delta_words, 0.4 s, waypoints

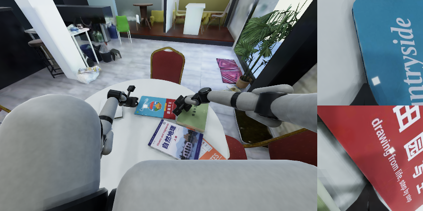R 129 579 526, -34 89 30, -71 -45 54, 0. L -156 575 570, 43 75 51, 89 -27 -36, 0. Base. Camera 590, 0 72 69, 100 0 0

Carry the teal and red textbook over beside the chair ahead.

R up 2 near 2 tipaway 0 L cw 1 tipright 1 B500500500
